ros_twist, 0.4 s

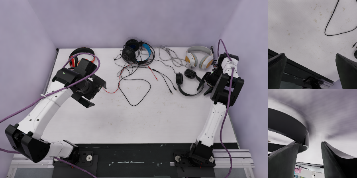R 397 -418 23, -7 29 -95, -61 -77 -19, 41. L 250 171 220, 38 -2 -92, 76 -57 33, 92. Camera -176 -17 949, 53 2 -85, 1 -100 -1

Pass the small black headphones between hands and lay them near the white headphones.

right_twist: {linear: {x: -0.050, y: 0.001, z: 0.098}, angular: {x: -0.16, y: -0.19, z: -0.05}}
right_gripper: {position: 0.092}
left_twist: {linear: {x: 0.000, y: 0.000, z: 0.000}, angular: {x: 0.00, y: 0.00, z: 0.00}}
left_gripper: {position: 0.092}
